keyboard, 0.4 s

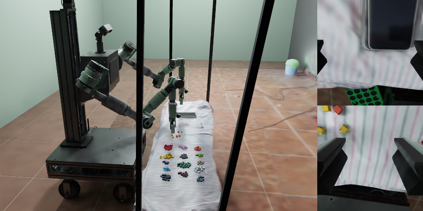R 90 786 1690, 2 100 0, 7 0 -100, 44. L 179 760 2146, 1 100 0, -2 0 -100, 75. Camera 859, 0 34 94, 100 0 0

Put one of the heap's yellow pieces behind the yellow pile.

R> d2 f21 w32 j1
